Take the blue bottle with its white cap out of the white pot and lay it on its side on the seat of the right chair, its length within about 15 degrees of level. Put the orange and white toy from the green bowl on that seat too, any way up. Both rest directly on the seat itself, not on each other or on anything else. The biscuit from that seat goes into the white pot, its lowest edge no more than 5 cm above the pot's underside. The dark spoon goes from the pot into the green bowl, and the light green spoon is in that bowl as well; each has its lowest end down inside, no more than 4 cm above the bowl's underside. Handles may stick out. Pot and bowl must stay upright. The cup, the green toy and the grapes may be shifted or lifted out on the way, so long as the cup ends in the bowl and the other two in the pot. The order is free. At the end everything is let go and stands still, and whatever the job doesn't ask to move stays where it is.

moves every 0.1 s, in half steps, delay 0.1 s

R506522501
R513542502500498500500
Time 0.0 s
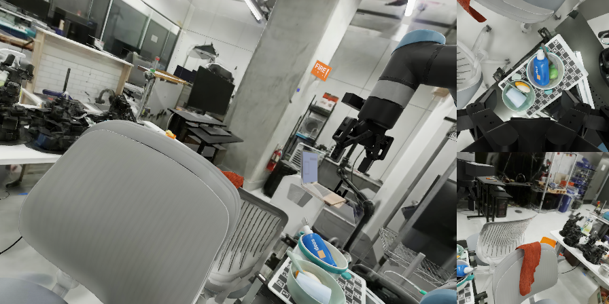C514 R583512377502600499596498527085

R523588502501494503488
R534626503501490503488
R544662506501488503479
R550686507501486503479
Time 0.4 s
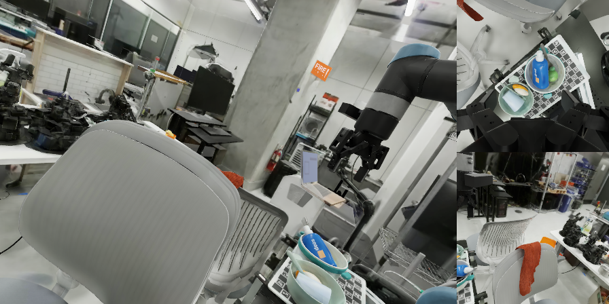C514 R585521377502600499596498529081

R553692506501486503479
R552690503501488503483
R544660501501490503486
R536630500499492502489
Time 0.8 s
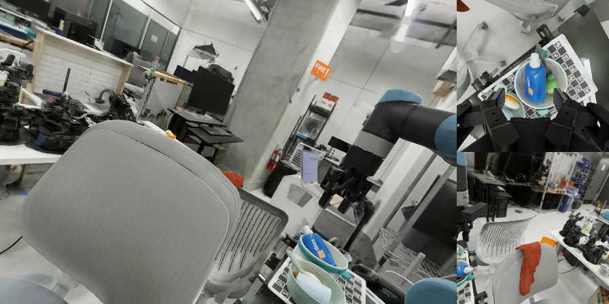C514 R591543379501600500594499534061

R526588497499494502495
R517556497
R511532496
R506518496
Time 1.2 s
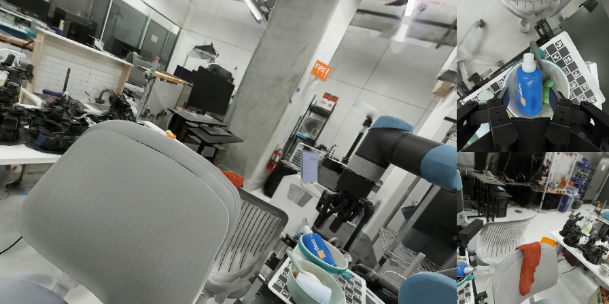C514 R594555379500600500593500536053

R504512497
R502508496
R502506496
R502504496
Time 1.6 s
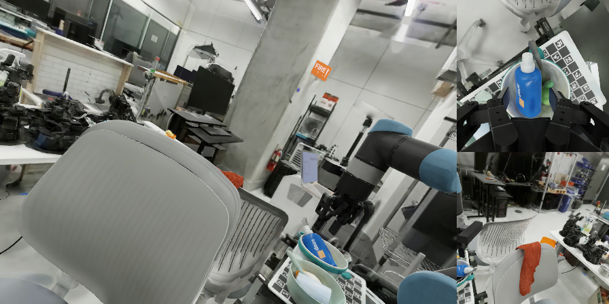C514 R594556379500600500593500537053

R501502498
R501502498
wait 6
R501520498
R501540498500498500500
R500554500
R500562500
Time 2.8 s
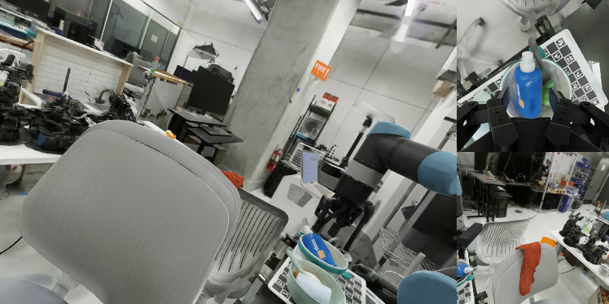C514 R595558379500600500593500537053

R500562500
R500558500
R500554500
R499550502
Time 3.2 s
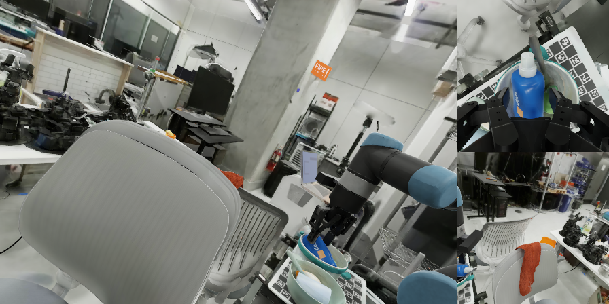C514 R595566378500600500593500538053

R499536502
R499524502
R499512502500498500460
R499506502500498500460
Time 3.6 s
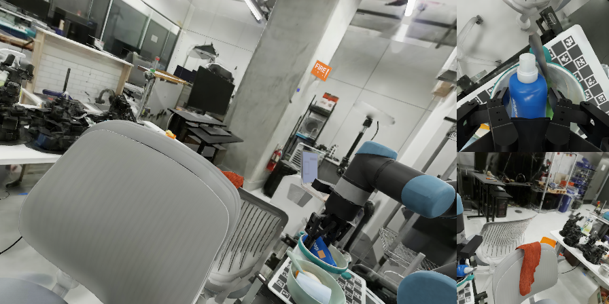C514 R595571378500600500593500538053

R499502502500498500460
hold
R499500502500500500460
R500500500500500500460
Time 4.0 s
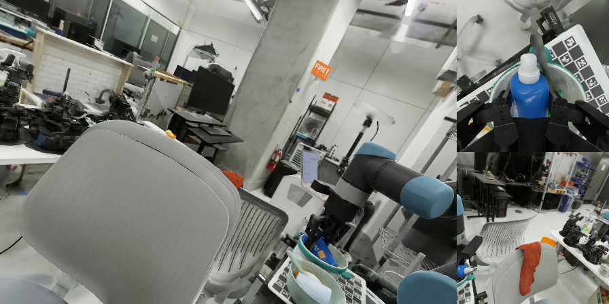C514 R595571379500600499592500538043

R500500500500500500460
hold
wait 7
R500476500
R500452500
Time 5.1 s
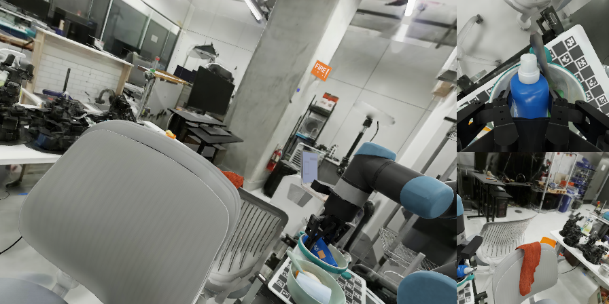C514 R595571378500600499592500538043

R499408502
R499368506
R500360527500494500490
R502362546496488498490
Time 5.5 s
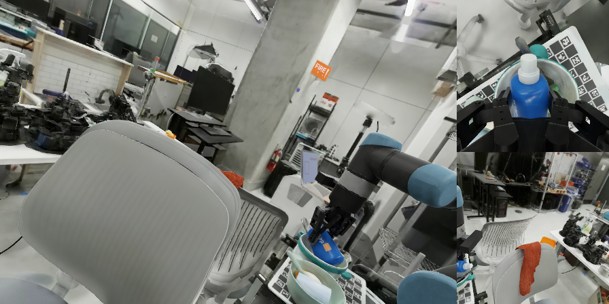C514 R595563378500600499592500538043

R506400589491474496490
R508434626483460494490
R511470665478448491490
R513496693471438491490
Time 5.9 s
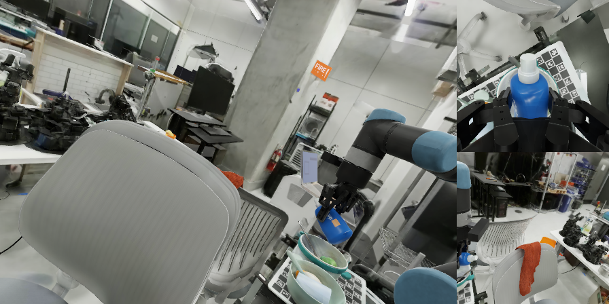C514 R595550387502600495588501547043

R507518710468432489490
R500536720465428490490
R481556718465426490490
R464572712465426490490
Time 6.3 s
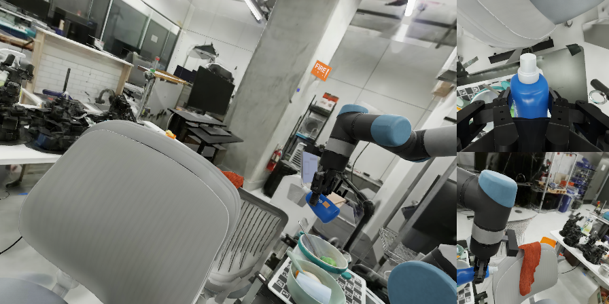C514 R596551411509598483573505568043

R446594698465426490490
R432608687464426487490
R427628674469436490490
R430644664473444491490
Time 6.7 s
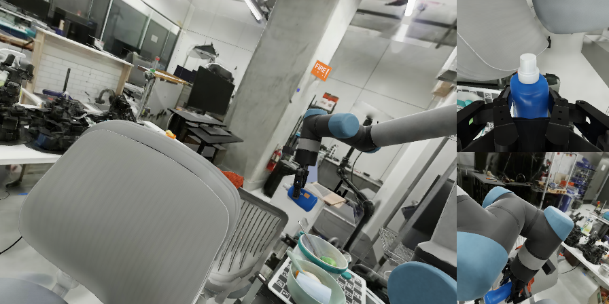C514 R591560435520594473549514586043

R438662650483462494490
R450676640488476497490
R459686631495486497490
R467692624498492499490
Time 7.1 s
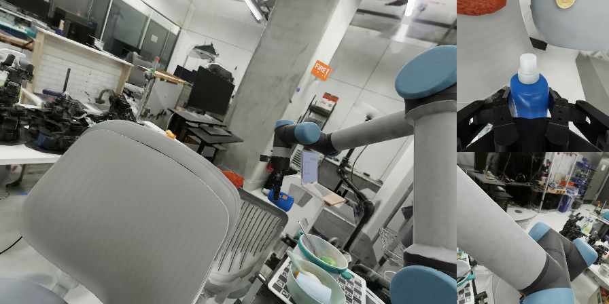C514 R583579453528591469534521592043

R472696622
R474698618
R476700619
R478700618
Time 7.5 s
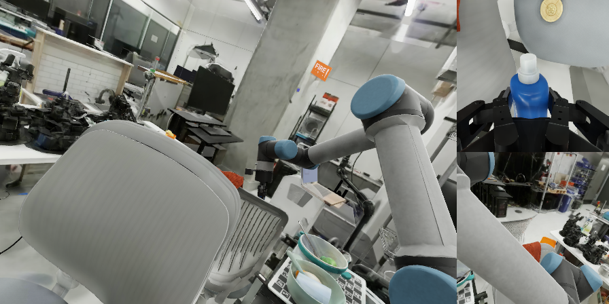C514 R580602467529591469532521592043

R478700618
R478700618
R481692613
R481684608
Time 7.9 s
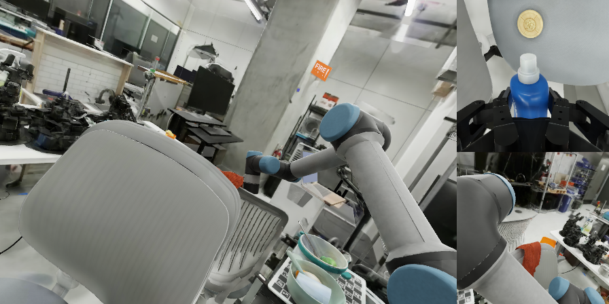C514 R577625481529591469531521593043

R486652589
R488624572
R493584548
R497552530
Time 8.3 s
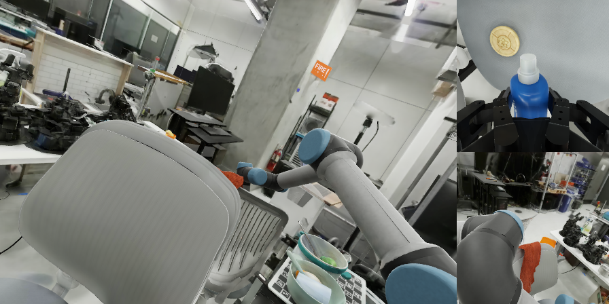C514 R575644493529591470531521593043

R498528517
R500514509
R500506504
hold
